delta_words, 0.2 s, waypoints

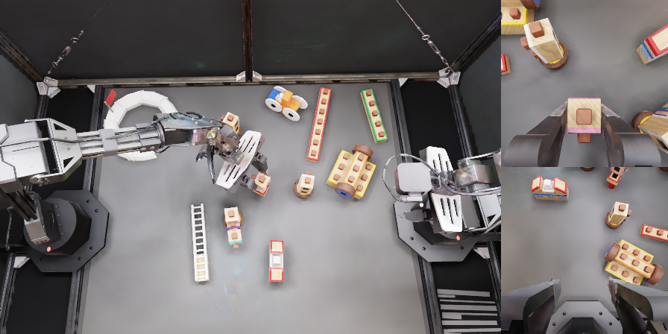R 290 690 156, -43 90 -1, -2 0 100, 51. L 20 836 237, 45 86 -23, -47 1 -88, 31. Camera 925, -1 95 31, 100 1 0

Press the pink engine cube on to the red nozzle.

R right 0 tipaway 0 open 1 L left 1 down 7 near 6 tipnear 1 tipleft 1 close 31
